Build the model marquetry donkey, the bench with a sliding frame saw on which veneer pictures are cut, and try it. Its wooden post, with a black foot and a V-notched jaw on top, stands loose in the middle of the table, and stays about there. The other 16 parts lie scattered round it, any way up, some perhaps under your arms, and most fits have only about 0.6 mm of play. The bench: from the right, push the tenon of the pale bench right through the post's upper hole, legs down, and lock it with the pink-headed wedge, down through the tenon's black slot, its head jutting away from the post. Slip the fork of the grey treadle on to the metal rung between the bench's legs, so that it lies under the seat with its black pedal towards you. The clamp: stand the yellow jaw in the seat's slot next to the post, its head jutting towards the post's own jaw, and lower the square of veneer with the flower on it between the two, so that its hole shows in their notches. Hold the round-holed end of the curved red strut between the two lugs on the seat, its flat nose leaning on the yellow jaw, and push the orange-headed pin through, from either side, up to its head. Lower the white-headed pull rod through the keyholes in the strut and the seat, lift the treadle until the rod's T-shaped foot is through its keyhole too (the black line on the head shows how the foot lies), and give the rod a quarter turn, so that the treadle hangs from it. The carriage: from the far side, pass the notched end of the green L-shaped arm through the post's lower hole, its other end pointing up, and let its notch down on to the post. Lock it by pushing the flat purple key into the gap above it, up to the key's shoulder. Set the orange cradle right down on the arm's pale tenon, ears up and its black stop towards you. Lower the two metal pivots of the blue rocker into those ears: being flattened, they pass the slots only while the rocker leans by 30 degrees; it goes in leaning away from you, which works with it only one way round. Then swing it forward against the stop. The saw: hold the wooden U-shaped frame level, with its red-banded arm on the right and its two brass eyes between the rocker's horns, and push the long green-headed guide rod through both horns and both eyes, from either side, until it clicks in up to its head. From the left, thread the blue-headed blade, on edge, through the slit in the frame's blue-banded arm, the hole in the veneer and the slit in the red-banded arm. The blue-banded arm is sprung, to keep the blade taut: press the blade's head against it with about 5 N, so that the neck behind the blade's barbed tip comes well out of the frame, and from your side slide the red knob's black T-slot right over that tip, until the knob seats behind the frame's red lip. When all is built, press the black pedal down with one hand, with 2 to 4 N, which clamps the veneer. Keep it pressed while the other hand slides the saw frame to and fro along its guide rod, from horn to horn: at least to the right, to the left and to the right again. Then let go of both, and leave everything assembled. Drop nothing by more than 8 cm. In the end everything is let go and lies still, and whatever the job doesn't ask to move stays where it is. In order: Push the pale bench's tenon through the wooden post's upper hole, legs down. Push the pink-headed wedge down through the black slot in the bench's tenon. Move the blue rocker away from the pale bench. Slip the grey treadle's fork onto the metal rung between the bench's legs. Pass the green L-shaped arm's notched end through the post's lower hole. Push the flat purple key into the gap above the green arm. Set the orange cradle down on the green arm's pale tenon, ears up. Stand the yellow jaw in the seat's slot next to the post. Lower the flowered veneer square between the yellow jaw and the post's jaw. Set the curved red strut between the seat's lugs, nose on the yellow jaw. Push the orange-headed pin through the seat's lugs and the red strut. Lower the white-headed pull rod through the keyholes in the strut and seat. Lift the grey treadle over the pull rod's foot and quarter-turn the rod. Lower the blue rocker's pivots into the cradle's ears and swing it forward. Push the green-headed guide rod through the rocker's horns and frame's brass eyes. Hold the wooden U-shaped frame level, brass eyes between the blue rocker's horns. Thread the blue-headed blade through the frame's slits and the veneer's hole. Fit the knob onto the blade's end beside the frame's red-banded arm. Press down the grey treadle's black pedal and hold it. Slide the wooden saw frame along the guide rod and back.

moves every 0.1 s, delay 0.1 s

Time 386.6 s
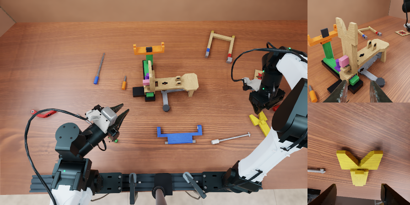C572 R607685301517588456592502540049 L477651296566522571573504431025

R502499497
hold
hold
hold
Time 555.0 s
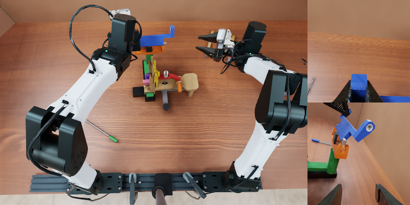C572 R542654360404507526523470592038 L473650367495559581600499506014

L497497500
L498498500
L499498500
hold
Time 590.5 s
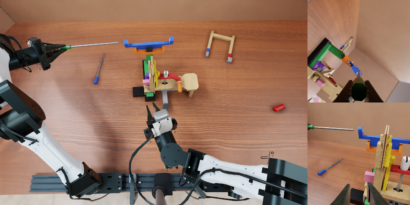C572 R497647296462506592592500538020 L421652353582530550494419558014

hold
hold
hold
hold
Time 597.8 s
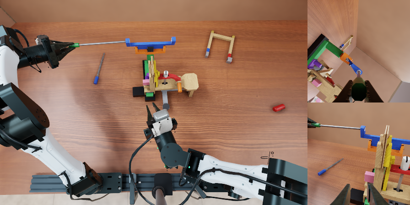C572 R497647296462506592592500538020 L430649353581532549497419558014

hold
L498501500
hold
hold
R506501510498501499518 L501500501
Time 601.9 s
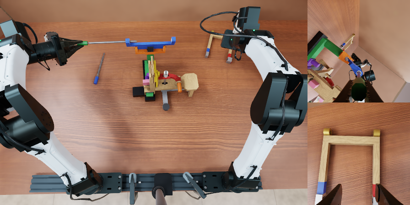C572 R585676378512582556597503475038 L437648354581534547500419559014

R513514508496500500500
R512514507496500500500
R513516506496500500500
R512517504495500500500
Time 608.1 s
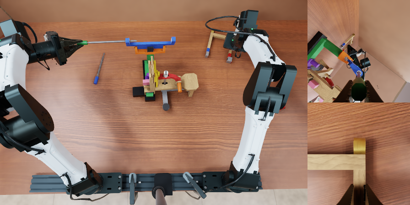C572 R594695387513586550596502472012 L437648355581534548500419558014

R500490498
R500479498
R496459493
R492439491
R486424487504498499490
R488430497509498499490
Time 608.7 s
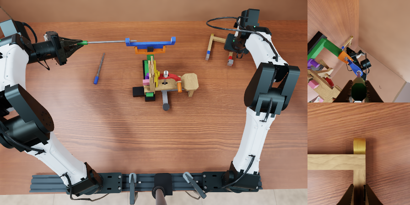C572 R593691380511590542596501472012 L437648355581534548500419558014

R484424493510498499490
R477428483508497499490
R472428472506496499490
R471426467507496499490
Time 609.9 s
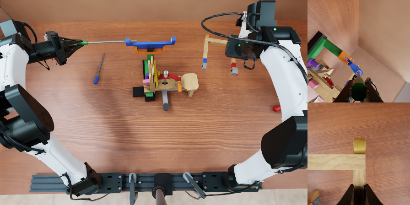C572 R572650347505588546599503484012 L437648355581534548500419558014

R471458475506498500490
R464454475506497500490
R459451474506497500490
R452447479507496501490
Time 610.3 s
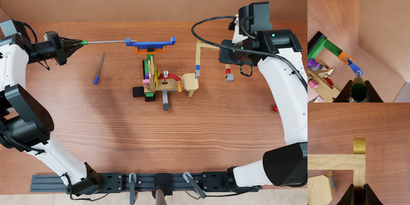C572 R560643337503590543599502490012 L437648355581534548500419558014

R449439487510496502490
R452440499512497502490
R457448507511498502490
R462460512508499502490
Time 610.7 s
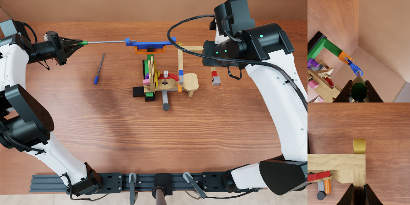C572 R543629333497588548600504499012 L437648355581534548500419558014

R463477519505500501490
R463485524505499501490
R465486526506499501490
R466490526505499501490
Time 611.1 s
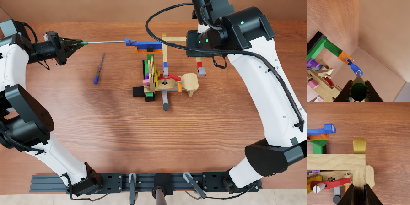C572 R531628340495588547600504503012 L437648355581534548500419558014

R466493526506499502490
R466496525506499502490
R468503521505499502490
R471505517506499502490
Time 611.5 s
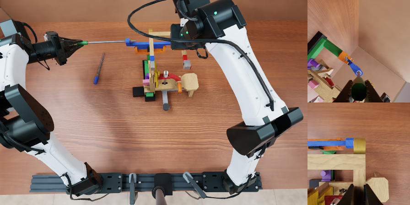C572 R521633347494588547600504506012 L437648355581534548500419558014

R475504513506499502490
R483500508505500501490
R490505502
R494509500
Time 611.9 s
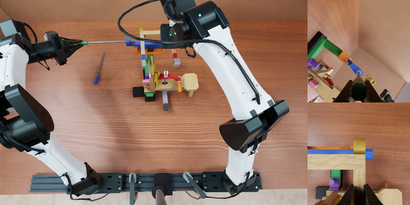C572 R516636351491586550600506508012 L437648355581534548500419558014

R496508497
R496498496504501500490
R496487497506501501490
R497481497507501502490
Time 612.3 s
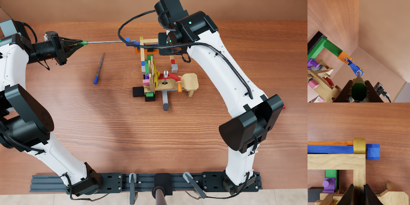C572 R515647350494589545600503508012 L437648355581534548500419558014

R497478498507501503490
R497477498507501503490
R497478498507501503490
R497477498507501503490
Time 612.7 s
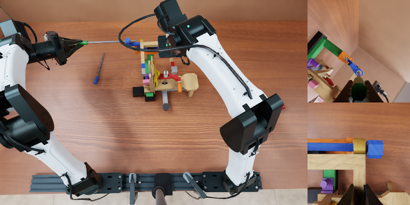C572 R515649350494589545600503508012 L437648355581534548500419558014

R497475499507501503490
R496472500508501503490
R496471499507501503490
R496472499507501503490
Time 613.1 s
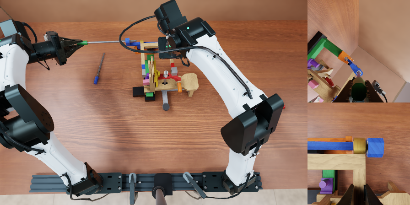C572 R515650350494589545600503508012 L437648355581534548500419558014

R496472499507501503490
R497474500507501502490
R498481501505501501490
R499490503503501501490
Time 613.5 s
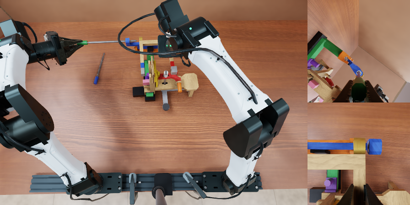C572 R515644349492586550600505507012 L437648355581534548500419558014

R499496503
R499498502
R499498502
hold
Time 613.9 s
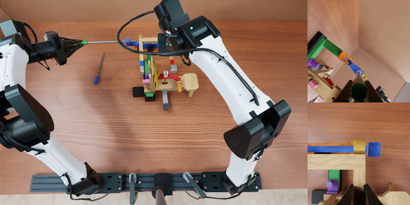C572 R515642349492585551600505507012 L437648355581534548500419558014

R500502500
R500503500
R500503500
R500503500
R500503500
R500503500
R500503500
R500506500
R500509500
R500512500
R501515498
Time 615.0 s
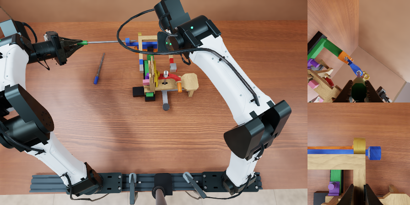C572 R514642350491585553600506507012 L437648355581534548500419558014

R501517496497500498490
R501516496497500498490
R501514497
R501514497
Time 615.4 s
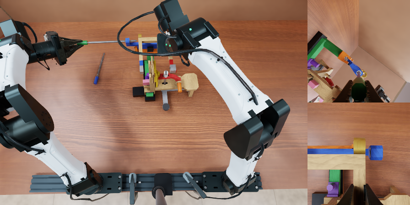C572 R514644350492585552600506507012 L437648355581534548500419558014

R501514497
R501514496
R501513496
R501512496
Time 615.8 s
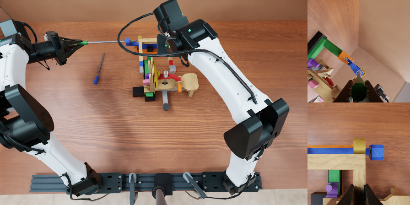C572 R514646350492585551600505507012 L437648355581534548500419558014

R501511497
R501510497
R501509496
R501509496
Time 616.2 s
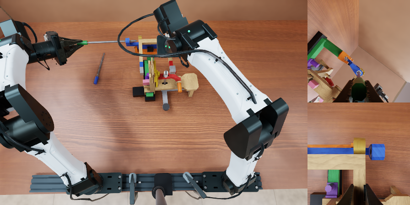C572 R514646350492585552600505507012 L437648355581534548500419558014

R501509496
R501505497
R500502499
hold
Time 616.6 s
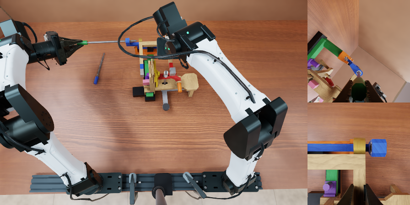C572 R514649349493586550600504507012 L437648355581534548500419558014

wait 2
L501500500
L501500501
L502500501
L503500502500501500490
L503501502
L503500503
L504500503
L505500503
L505501502
L505501501
L506502502
L507503502
L507503502
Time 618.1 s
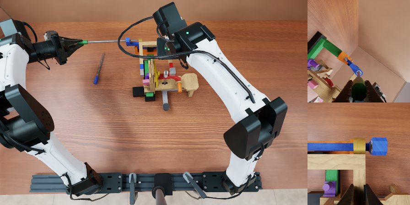C572 R514649349493586550600504507012 L437647355581534548500418557014

L508503501
L508503500
L508503500
L509503499
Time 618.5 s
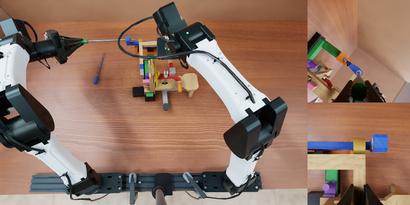C572 R514649349493586550600504507012 L438647356581533548500418557014

L509504499
L511504498
L512504497
L513504497
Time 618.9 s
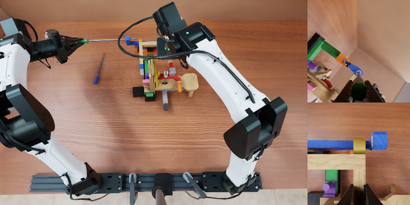C572 R514649349493586550600504507012 L438648356581533548499418557014

L514502497
L512501497
L511501496
L510501496
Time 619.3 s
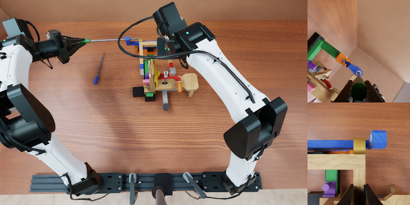C572 R514649349493586550600504506012 L439648356581533548499418558014

L510501496
L510501497
L510501497
L509501497
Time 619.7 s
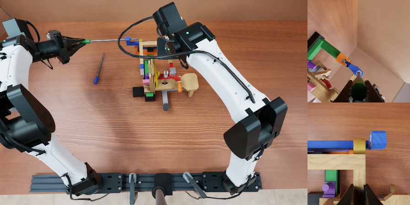C572 R515649350494586551600504506012 L439648356581533548499419558014

L508501498
R498500499 L506501499
R498500498
hold
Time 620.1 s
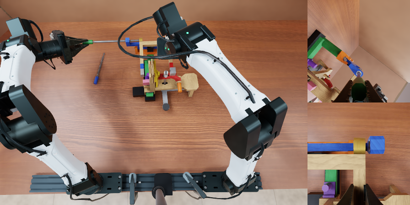C572 R514649350493586550600504506012 L442648356582534547500419559014

L497500499
L497500499
L497500500
L497500500
L497500500
L497500500
L498500500
L498500500
L500500500
L502500499
L504499499
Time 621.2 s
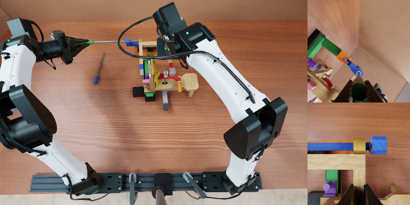C572 R514649349493586550600505506012 L442648355582534547500419558014

L505499500
L511499500
L516500501
L521500501
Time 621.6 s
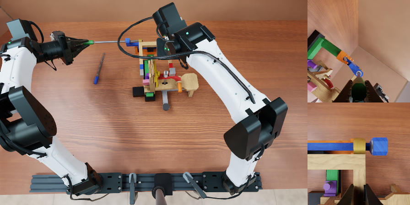C572 R514649349493586550600505507012 L443648355581533548501417556014

L524500501496499500490
L524501501496499500490
L523501501495499499490
L522502502495499499490
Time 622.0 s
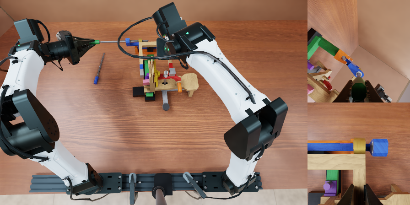C572 R514649349493586550600505507012 L449648355581533548501417555014

L522502502496499499490
L523501502496499499490
L522501501496499499490
L517501501496499499490
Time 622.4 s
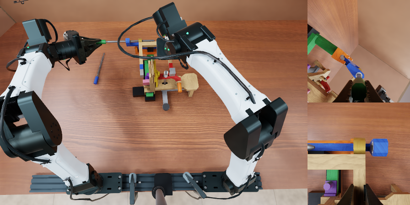C572 R514649349493586550600505507012 L455648356581533548501417556014

L515501501496499500490
L514500501497499500490
L515500502
L514500502
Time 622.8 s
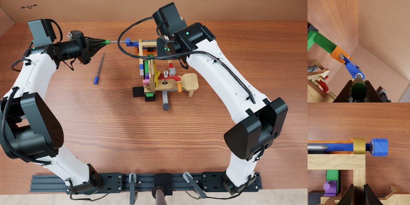C572 R514648349493586550600505507012 L458648356581534548501418557014

L512500502
L511500501
L511500501
L511500502
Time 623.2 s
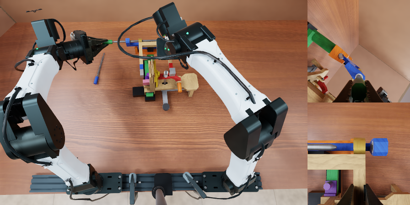C572 R514648349493586550600505507012 L460649356581534547500418557014

L510500502
L508500501
L507500501
L506500501
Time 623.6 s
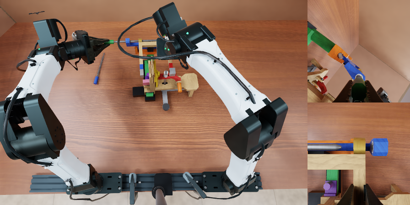C572 R514648349493586550600505507012 L461649356581534547500418558014

L506500502
L505500501
L502499501
hold
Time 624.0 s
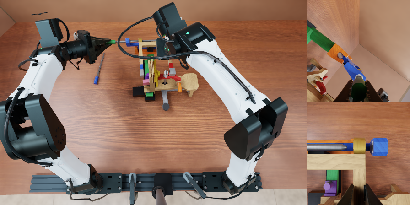C572 R514648349493586550600505507012 L462649356581534547500419559014

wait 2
L500500501
L501499501
L502499501
L502499501
L502500501500501499490
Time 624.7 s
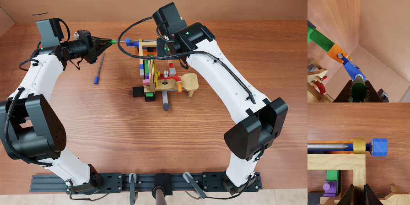C572 R514648349493586550600504506012 L463649356581535547500419559014

hold
L502499500
L502499500
L503499500
L503500500
L504500500
L504501500
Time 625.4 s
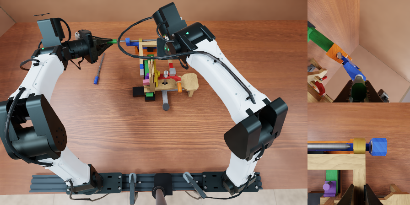C572 R514648349493586550600504506012 L464649356581535547501419559014

L503500500
L503500500
L502500500
L503499500
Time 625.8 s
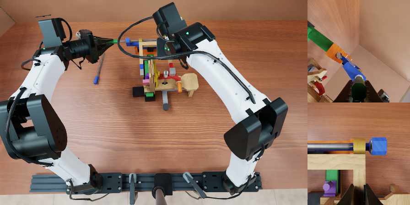C572 R514648349493586550600504506012 L464649357581535547500419559014

L503500500
L503500500
L504500500
L505500500
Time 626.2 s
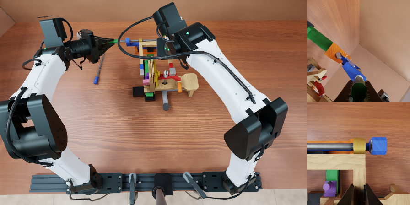C572 R514648349493586550600504506012 L465649357581534547500419559014

L505500500
L505500499
L504499499
L505500500
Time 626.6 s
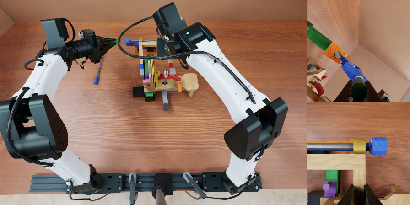C572 R514648349493586550600504506012 L467649357581534547500419559014

L503500500
L502500500
hold
hold
